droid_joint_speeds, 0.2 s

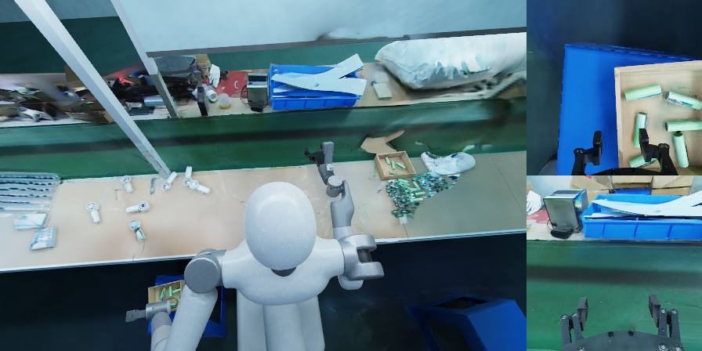R joints 0 10 1 -103 11 28 5, 570 -233 843, 96 12 -26, 12 -99 -2, 70. L joints 63 26 -26 -84 -112 10 33, -96 555 521, -3 25 -97, 99 13 0, 43. Camera -108 49 1897, 46 -1 -89, -7 -100 -2

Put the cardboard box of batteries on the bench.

[0.00, 0.00, 0.00, 0.00, 0.00, 0.00, 0.00, 0.00, -0.11, 0.02, 0.07, 0.15, 0.04, 0.00, -0.06, 0.40]
